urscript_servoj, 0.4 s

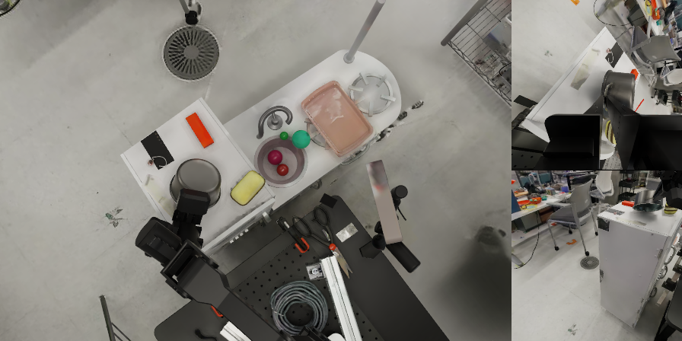R joints 18 96 83 -44 21 -30, 422 69 94, 58 -19 -79, 49 -69 53, 3. Camera 280 -25 1146, 12 -8 -99, -56 -83 0
servoj([0.3079, 1.6795, 1.4467, -0.7733, 0.3641, -0.5290])
rq_move(246)

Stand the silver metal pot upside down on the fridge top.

servoj([0.3391, 1.6741, 1.3800, -0.7352, 0.3618, -0.4855])
rq_move(255)
